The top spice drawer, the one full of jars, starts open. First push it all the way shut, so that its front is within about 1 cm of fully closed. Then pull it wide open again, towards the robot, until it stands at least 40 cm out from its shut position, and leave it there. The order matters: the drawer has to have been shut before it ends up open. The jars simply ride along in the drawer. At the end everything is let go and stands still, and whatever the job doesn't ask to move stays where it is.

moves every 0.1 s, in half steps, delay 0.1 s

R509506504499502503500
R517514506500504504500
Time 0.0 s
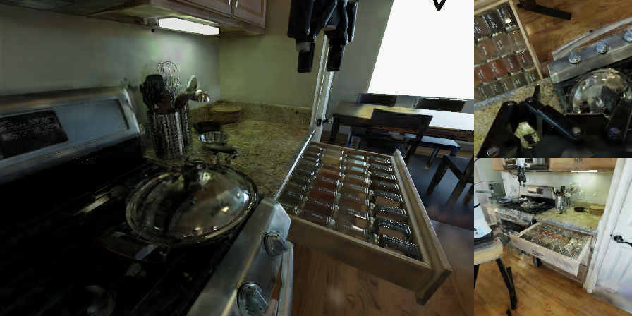C527 R533508335503600493424498435089e622425262

R535526513499508507500
R548536517500510512500
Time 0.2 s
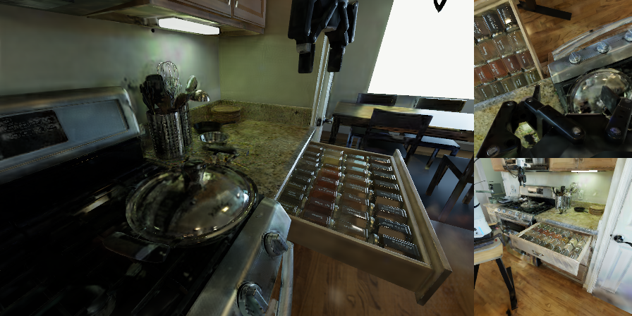C527 R534509335503600493424498435089e622425262

R564544517497512515495
R576546517497514520495
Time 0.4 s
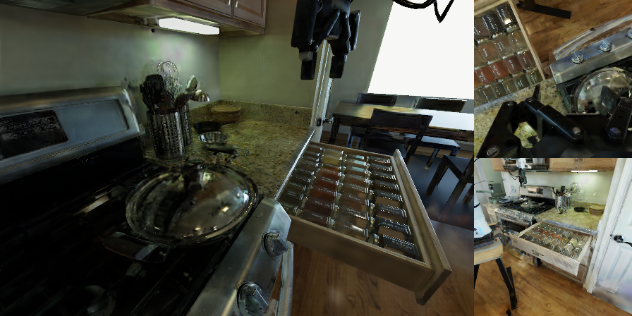C527 R536512337501600493422496438088e623425262

R582548516498514522493
R587548516500514521500
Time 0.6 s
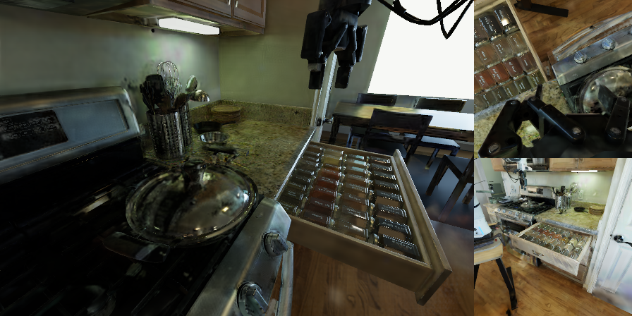C527 R541516340497600491420493441083e625425261

R586546514500514521500
R585546513500514521500
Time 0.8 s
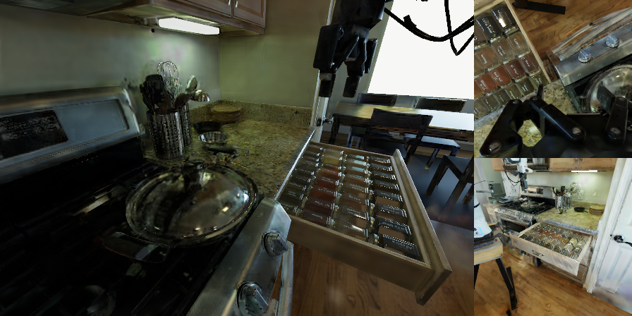C527 R547520342493599491418489444080e627425259

R583546514498514522500
R583546514498514522500
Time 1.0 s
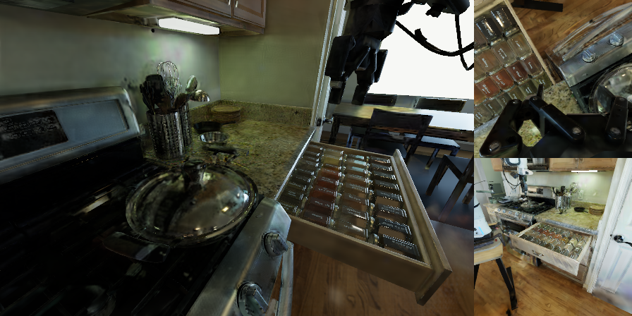C527 R553523344489599490416485448080e629425257

R581544515498514522493
R579544516500512521493
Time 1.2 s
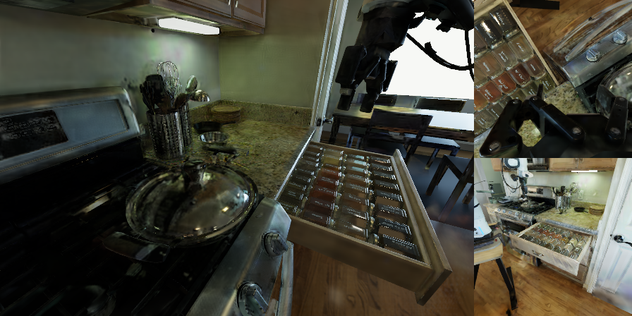C527 R559527346484598489415481451080e631425257

R579544516500512521493
R578544516500512521500
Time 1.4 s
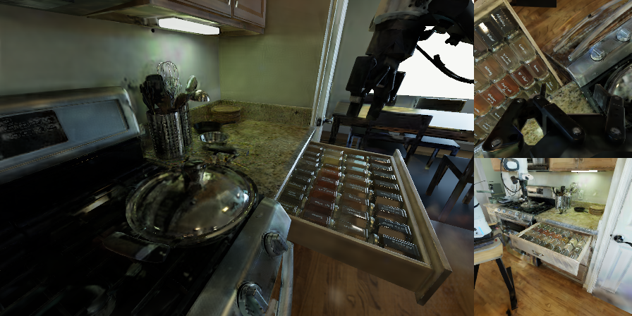C527 R565531348480597489414477454073e632425256

R579542518498514522500
R577542519498514522500
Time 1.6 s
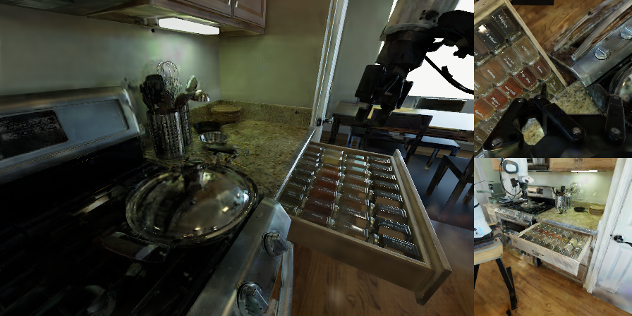C527 R571535350476596489413473458071e633425256

R577542519499514519495
R576544522499512519495
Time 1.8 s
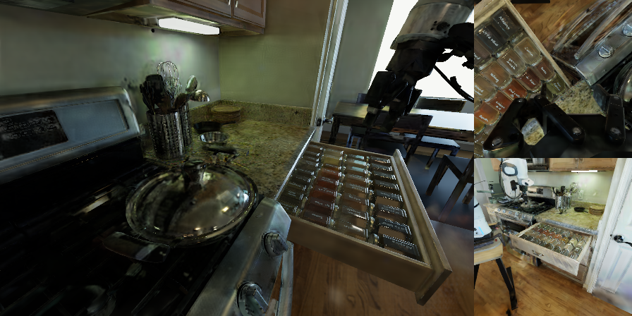C527 R577538351471595489413469461071e634425257

R574546523499512519494
R574550526499512519500
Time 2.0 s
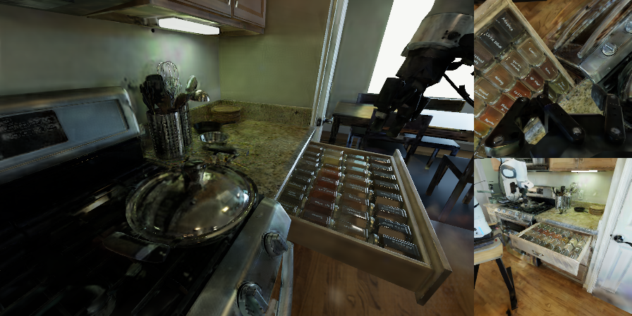C527 R583541353467594489413465465066e635425258

R575552527498514517495
R576552529498514517500
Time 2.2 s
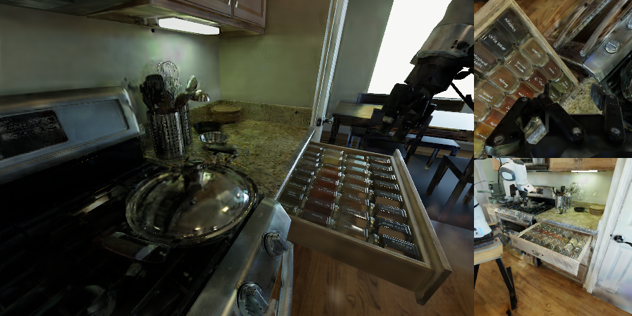C527 R588544355462592489414461468064e635425260

R576552529498514517495
R576552531498514517500
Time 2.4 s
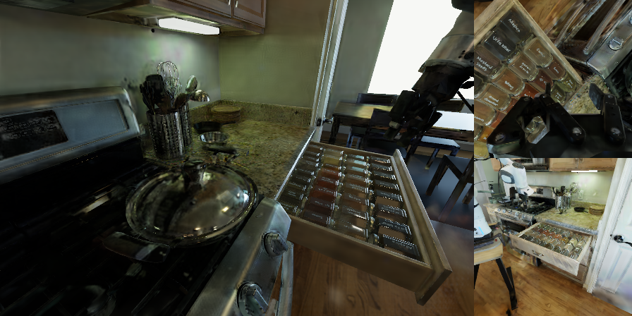C527 R594547356458590489414457472061e635425263

R576550534498512517500
R575550536498512517500
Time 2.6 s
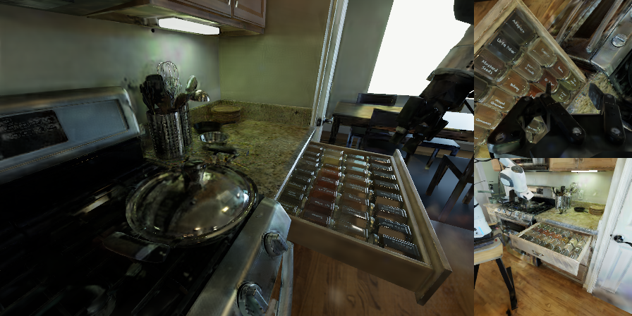C527 R600551358454588490415453476059e635425266

R575548541498512517495
R575548541496512518495
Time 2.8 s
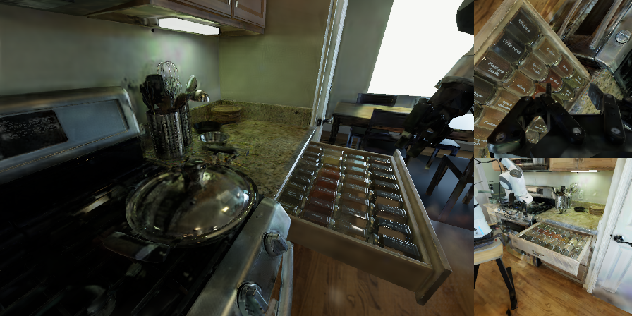C527 R605555360451586492416450479059e634426270

R576548538496512518494
R576548538496512518500
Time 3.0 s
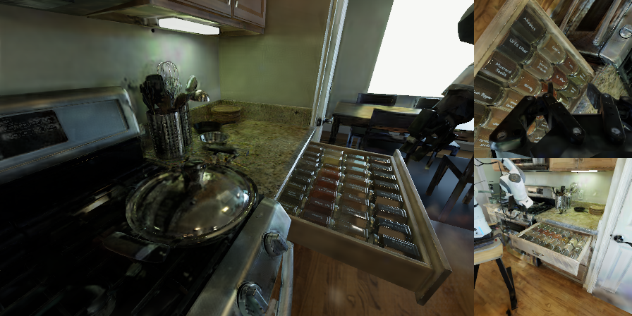C527 R611559362447584493417447483054e634426276

R576548538496512518500
R576548538496512518500
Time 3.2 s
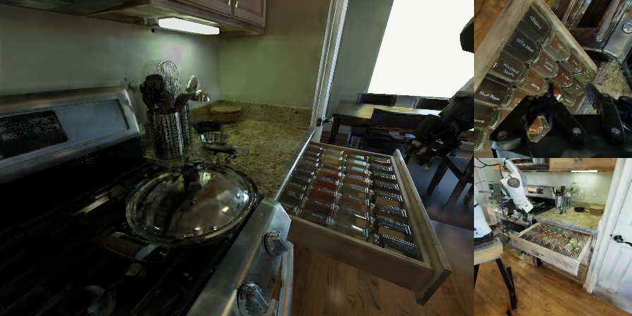C527 R617562364444582494419443486052e633428282

R575550541496512518500
R575552541496512518500
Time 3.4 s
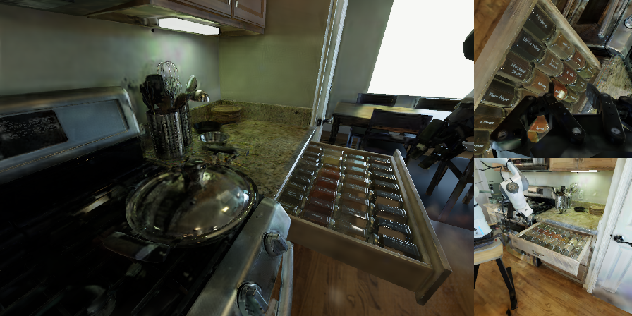C527 R622566365440580495421440490052e632429288

R575554541496512518500
R577554540497514520500
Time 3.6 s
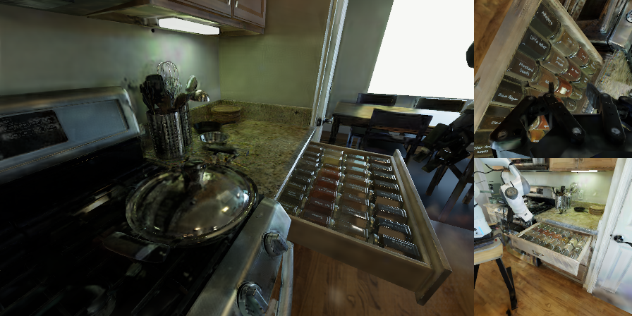C527 R628569367437578497423437494052e632432295

R577556540499514519500
R577556540499514519500
